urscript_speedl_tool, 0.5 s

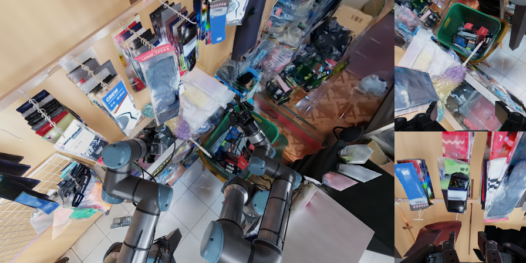R 159 777 430, -59 -51 62, -71 -3 -70, 40. L -180 841 261, 19 90 40, -5 41 -91, 88. Camera 1252, 0 94 35, 100 0 0

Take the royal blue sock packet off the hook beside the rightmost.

speedl(in_tool([0.000, 0.000, 0.000, 0.00, 0.00, 0.00]), a=5) # right
rq_move(138) # right
speedl(in_tool([0.000, -0.001, -0.001, 0.01, 0.00, 0.00]), a=5) # left
rq_move(0) # left
